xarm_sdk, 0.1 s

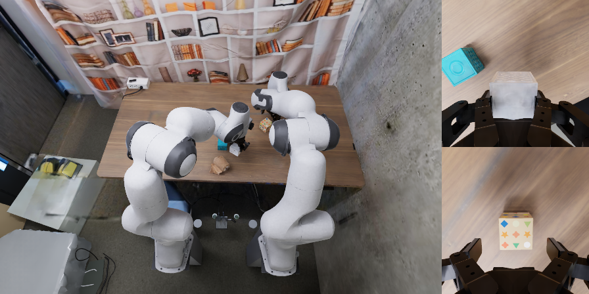R 662 -239 102, 0 0 -100, -77 -64 0, 85. L 444 -50 122, 0 0 -100, -52 -85 0, 44. Camera -185 13 1197, 50 2 -86, 2 -100 0
right.set_servo_cartesian([662.3, -238.7, 102.4, 180.0, 0.0, -50.2])
right.set_gripper_position(849)
left.set_servo_cartesian([443.9, -50.1, 122.3, 179.8, 0.0, -31.3])
left.set_gripper_position(445)

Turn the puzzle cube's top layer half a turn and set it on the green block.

right.set_servo_cartesian([662.2, -238.5, 102.5, 180.0, 0.0, -50.2])
left.set_servo_cartesian([468.8, -38.6, 123.0, 179.9, -0.1, -37.7])
left.set_gripper_position(42)
